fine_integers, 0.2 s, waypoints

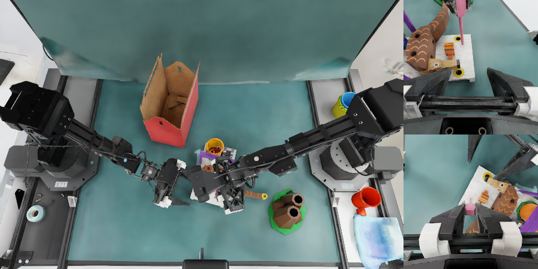R -126 -41 115, -7 31 -95, 97 25 1, 15. L -112 43 43, -29 -81 -51, -94 34 -1, 63. Camera -304 -1 906, 42 1 -91, 0 -100 -1
-12595,-4094,11549,-17569,-22800,-3018,1505,-11207,4333,4305,12578,-17966,7248,6344

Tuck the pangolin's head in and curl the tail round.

-12626,-4467,10658,-17762,-22967,-2845,0,-11272,3370,4316,12520,-17990,7271,6520
